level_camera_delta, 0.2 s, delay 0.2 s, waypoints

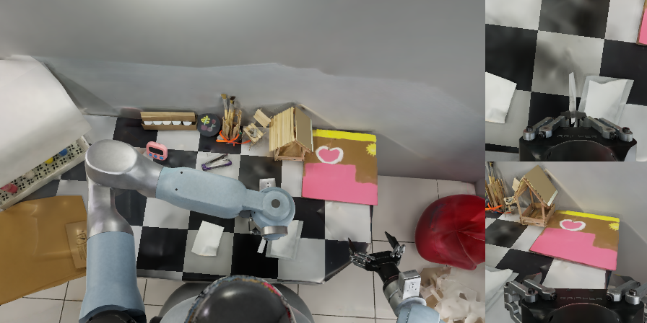R 362 1108 185, -14 61 78, 98 0 17, 104. L 79 1137 196, 0 100 0, 100 0 4, 9. Camera 1233, 2 94 34, 100 -2 0

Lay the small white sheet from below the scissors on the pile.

L564503495500506500491
